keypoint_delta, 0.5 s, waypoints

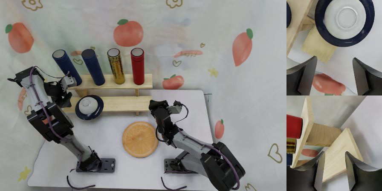R 53 789 432, -3 28 96, 49 84 -23, 39. L -413 741 431, 45 85 27, 50 1 -86, 69. Camera 927, -1 85 52, 100 1 0

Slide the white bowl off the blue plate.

R528510496513521497499516489 L506538507507489483534493486
